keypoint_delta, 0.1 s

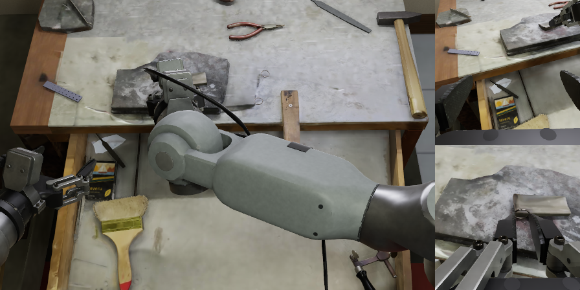R -116 806 616, -12 63 77, 99 1 15, 18. L -269 748 447, 25 50 83, 96 0 -28, 84. Camera 859, -4 85 52, 100 5 0

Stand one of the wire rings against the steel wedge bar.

R500503502504501500495501498 L500500500504500498496500501
